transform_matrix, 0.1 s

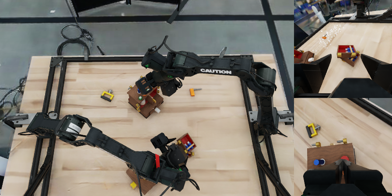R 176 15 149, 27 43 -86, 64 -75 -17, 0. L -97 -98 87, 57 -59 -57, -81 -53 -26, 78. Camera -309 19 1022, 42 1 -91, -1 -100 -1
right matrix: 0.715 0.645 0.269 0.176 0.510 -0.745 0.429 0.015 0.477 -0.170 -0.862 0.149; gripper: 0.000
left matrix: 0.150 -0.806 0.572 -0.097 -0.604 -0.533 -0.593 -0.098 0.783 -0.257 -0.567 0.087; gripper: 0.078

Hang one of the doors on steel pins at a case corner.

right matrix: 0.716 0.644 0.269 0.176 0.511 -0.746 0.427 0.015 0.476 -0.168 -0.863 0.148
left matrix: 0.152 -0.802 0.577 -0.095 -0.609 -0.536 -0.585 -0.101 0.779 -0.263 -0.570 0.084; gripper: 0.079
